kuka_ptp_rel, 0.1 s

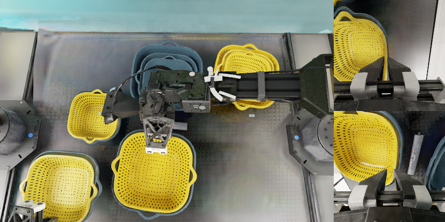R joints -5 30 -15 15 79 -4, -8 13 115, -26 -3 -97, 96 -7 -25, 14. L joints -61 2 29 21 69 -64, -223 259 108, 29 -22 -93, -95 5 -31, 4. Camera -129 12 716, 29 -2 -96, 2 -100 3

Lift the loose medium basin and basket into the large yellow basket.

R: PTP_REL {A1 -0.02, A2 0.03, A3 -0.11, A4 0.06, A5 0.14, A6 -0.23}
R: GRIP(14.3)
L: PTP_REL {A1 -0.02, A2 -0.27, A3 -0.20, A4 -0.06, A5 0.45, A6 0.17}
L: GRIP(0.0)
